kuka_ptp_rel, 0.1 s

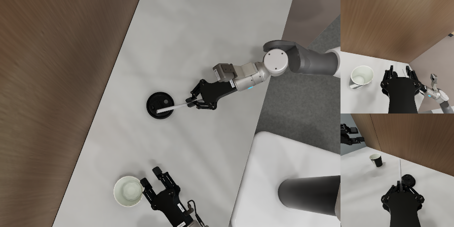R joints 13 31 -20 -104 29 33 15, 534 -101 114, 74 58 -34, 61 -79 -3, 7. L joints -12 19 1 -104 -68 39 -2, 566 133 228, 80 -59 -6, -41 -63 66, 47. Camera 517 133 1058, 6 -19 -98, -95 -30 0

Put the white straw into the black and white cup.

R: PTP_REL {A1 0.60, A2 -1.37, A3 -0.96, A4 0.91, A5 -0.64, A6 -2.08, A7 -0.05}
R: GRIP(2.8)
L: GRIP(46.7)
